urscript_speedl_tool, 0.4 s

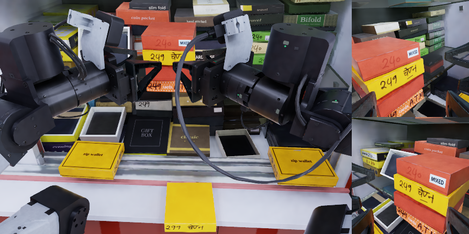R 31 173 467, -65 -5 76, 76 -7 64, 69. L -61 173 470, 71 -6 71, 71 7 -70, 65. Camera 504, 0 53 85, 100 0 0

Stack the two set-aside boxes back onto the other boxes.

halt
